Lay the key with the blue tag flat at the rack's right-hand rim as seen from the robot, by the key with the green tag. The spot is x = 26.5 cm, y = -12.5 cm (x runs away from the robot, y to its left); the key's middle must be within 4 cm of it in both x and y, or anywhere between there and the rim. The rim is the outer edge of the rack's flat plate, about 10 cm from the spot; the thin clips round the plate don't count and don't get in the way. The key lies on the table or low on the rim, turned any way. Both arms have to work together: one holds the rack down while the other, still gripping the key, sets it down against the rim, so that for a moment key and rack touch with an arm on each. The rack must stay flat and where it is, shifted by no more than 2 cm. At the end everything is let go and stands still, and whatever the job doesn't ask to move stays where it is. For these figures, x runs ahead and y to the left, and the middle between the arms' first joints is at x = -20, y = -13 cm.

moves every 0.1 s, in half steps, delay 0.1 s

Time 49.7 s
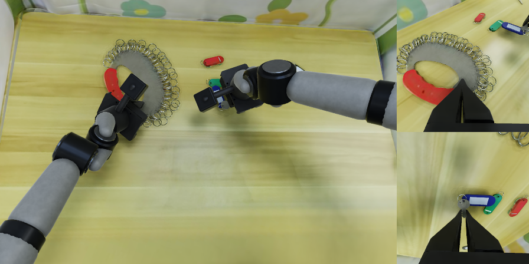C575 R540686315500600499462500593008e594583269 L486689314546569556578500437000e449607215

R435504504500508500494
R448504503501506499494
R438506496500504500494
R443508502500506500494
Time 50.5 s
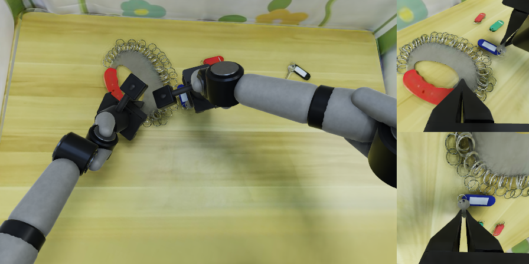C575 R520688316499600499468500595008e576590268 L486689314546569556578500437000e449607215

R480508502
R473506495
R479504498
R486502503499502499494
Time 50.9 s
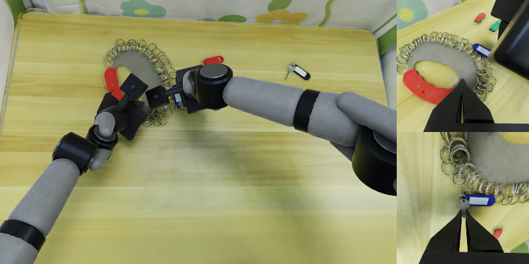C575 R516690316500600500470500595008e572592267 L486689314546569556578500437000e449607215

R487502501
R486502500
R484502498
R489502500499502501494
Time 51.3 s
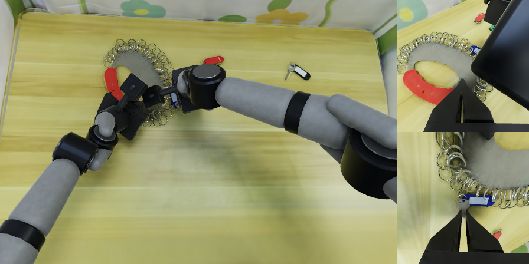C575 R514691316501600500471500596008e569593266 L486689314546569556578500437000e449607215

R492500500
R496500498
hold
hold
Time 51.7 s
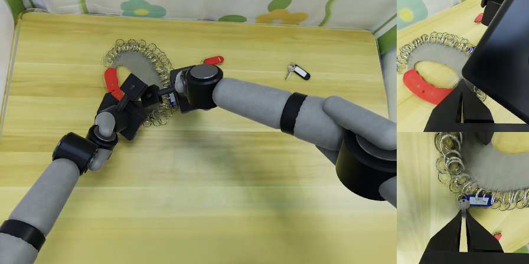C575 R513691316500600499472501596008e567594266 L486689314546569556578500437000e449607215

hold
R496502501
R494504500
R490504498
R486502497
R483500497
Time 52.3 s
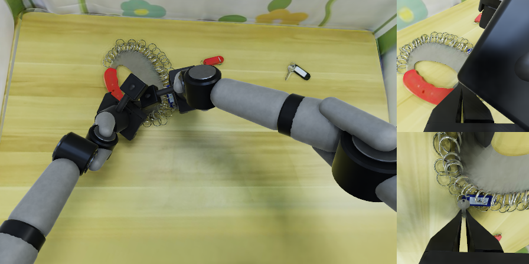C575 R512692316500600499472501596008e566594265 L486689314546569556578500437000e449607215

R480500497
R486500497
R490498496
R492498494
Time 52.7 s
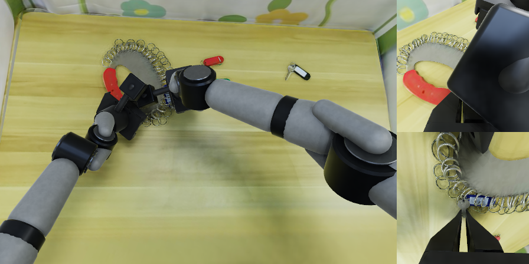C575 R511692316501600500473500596008e564594265 L486689314545569556578500437000e449607215

R494498497
R494498497
R494498497
R494498497
R494498497
R494498497
R494498497
R496498498
R496500498
R496500498
R496500498
R496500498
R496498498
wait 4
R497500500500500500529
R496500498500500500529
R501500501501500499522
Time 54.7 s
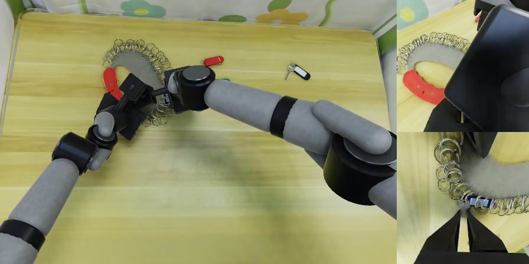C575 R509692316500600500472500596022e563594265 L486689314545569556578500438000e449607215

R513504505
R511504503
R508502503
R508502503
R508488503 L503488503
R504472502 L504478507
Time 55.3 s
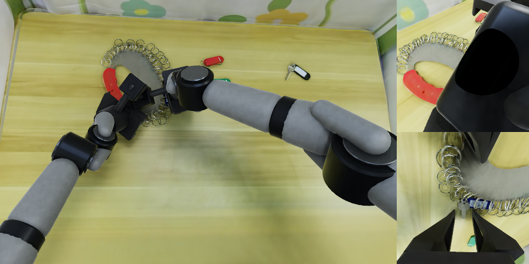C575 R508691315499600499471500596035e564594265 L486689314545569556578500438000e449606215

R514444500 L499452501
R524422502 L490428496
R544416494 L468422478
R561422486506502497500 L450428465
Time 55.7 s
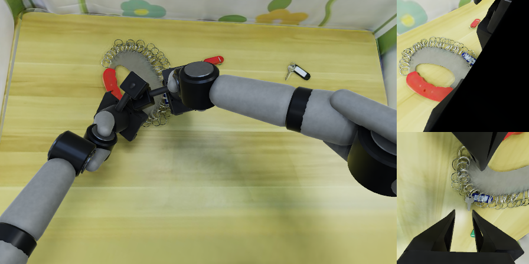C575 R509681311498600497470502595035e570588267 L487682312547569555577498436000e447601213

R552458497506504497500 L461456476
R536488518504506496500 L483478497
R518500516 L508482512
R510500510 L510482510
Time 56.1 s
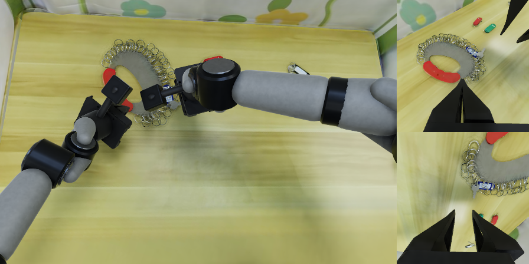C575 R515673309499600498471501596035e579581269 L479677306544572554578499438000e444592209

R508500509 L508482512
R510500507 L508482512
R508500506 L503488509
R507500507 L503490506
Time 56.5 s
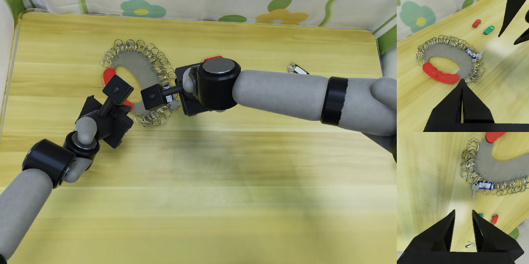C575 R515673309499600499471501596035e579581269 L480677307545571555578499438000e444592209

R504500504 L500492506
R504500504 L500496503
hold
hold
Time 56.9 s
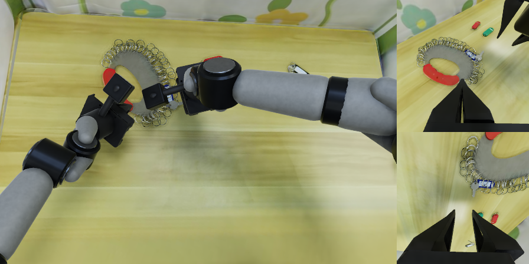C575 R516673309499600499472501596035e579581269 L481676307545570555578499437000e444592209

hold
hold
hold
hold
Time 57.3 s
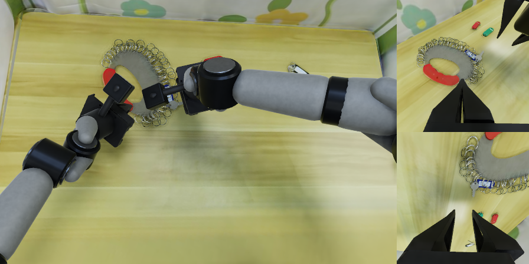C575 R516673309499600499472501596035e579581269 L481676307545570555578499437000e444592209

hold
hold
hold
hold
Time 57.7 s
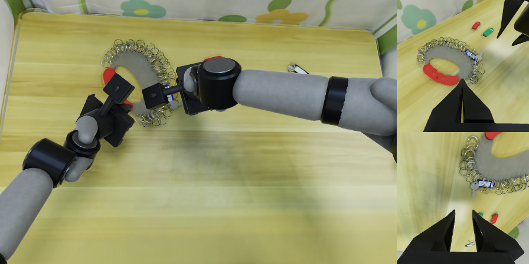C575 R516673309499600499472501596035e579581269 L481676307545570555578499437000e444592209

hold
hold
hold
hold
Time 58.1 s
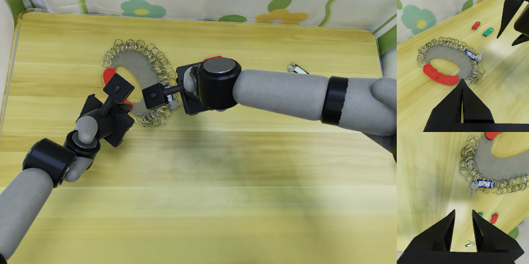C575 R516673309499600499472501596035e579581269 L481676307545570555578499437000e444592209

done
